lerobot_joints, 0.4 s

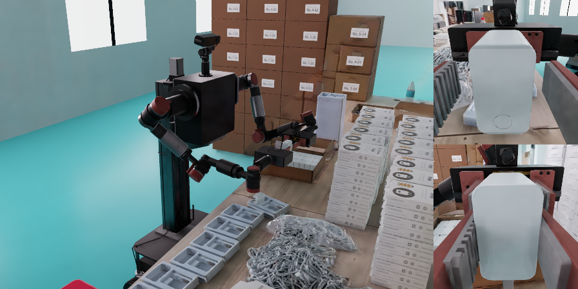R joints 132 -113 -58 -61 54 104 -88, 476 4 215, 0 100 0, 100 0 -1, 28. L joints -110 -102 94 -96 -77 88 62, 477 45 220, 0 -100 0, -100 0 1, 48. Torso joints 483. Base. Camera 1166 -1595 859, -52 78 -34, 83 55 0
{"right_j1.pos": 131.8, "right_j2.pos": -112.5, "right_j3.pos": -57.5, "right_j4.pos": -61.5, "right_j5.pos": 53.7, "right_j6.pos": 104.4, "right_j7.pos": -87.7, "right_grip.pos": 40, "left_j1.pos": -110.5, "left_j2.pos": -102.1, "left_j3.pos": 94.0, "left_j4.pos": -95.8, "left_j5.pos": -77.5, "left_j6.pos": 87.7, "left_j7.pos": 62.3, "left_grip.pos": 68, "t1.pos": 483.0, "forward.pos": 0.0, "left.pos": 0.0, "turn_left.pos": 0.0}

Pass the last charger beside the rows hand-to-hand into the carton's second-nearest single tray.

{"right_j1.pos": 132.6, "right_j2.pos": -111.4, "right_j3.pos": -56.7, "right_j4.pos": -64.0, "right_j5.pos": 54.7, "right_j6.pos": 107.3, "right_j7.pos": -84.9, "right_grip.pos": 0, "left_j1.pos": -111.6, "left_j2.pos": -100.3, "left_j3.pos": 92.2, "left_j4.pos": -97.5, "left_j5.pos": -79.5, "left_j6.pos": 89.4, "left_j7.pos": 60.0, "left_grip.pos": 69, "t1.pos": 483.0, "forward.pos": -0.1, "left.pos": 0.0, "turn_left.pos": 0.0}
